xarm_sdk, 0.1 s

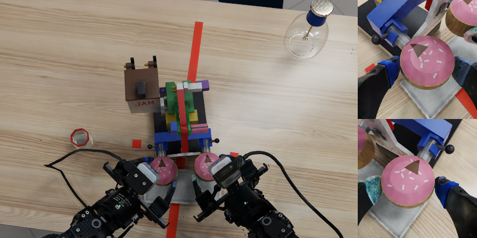R 244 -62 69, 62 56 -55, 68 -73 2, 60. L 224 28 68, 71 -52 -49, -60 -80 -3, 60. Camera 60 -25 895, 32 4 -95, 12 -99 0
right.set_servo_cartesian([243.6, -62.4, 69.1, 177.5, -56.5, 45.3])
right.set_gripper_position(558)
left.set_servo_cartesian([224.2, 28.2, 68.2, -176.4, -60.9, -40.2])
left.set_gripper_position(558)

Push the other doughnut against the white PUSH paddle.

right.set_servo_cartesian([233.4, -65.7, 65.5, 177.1, -57.0, 45.4])
right.set_gripper_position(541)
left.set_servo_cartesian([213.5, 25.6, 64.4, -176.2, -60.5, -40.3])
left.set_gripper_position(533)
